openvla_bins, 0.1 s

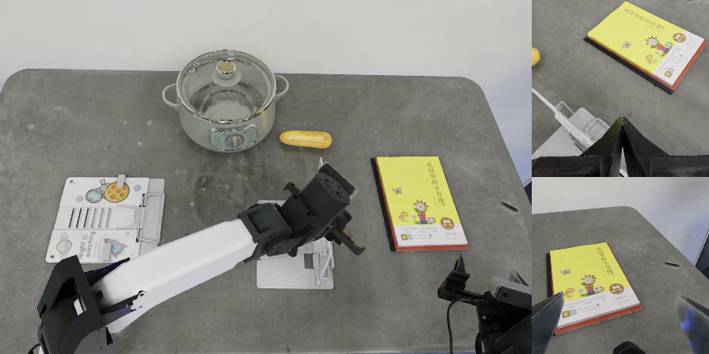R 386 160 705, 25 -59 77, 96 27 -10, 88. L 134 63 739, 52 -6 85, 66 66 -36, 0. Camera 847, 5 -52 -85

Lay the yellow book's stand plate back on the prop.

128 128 128 128 128 128 254 123 129 128 129 129 127 0
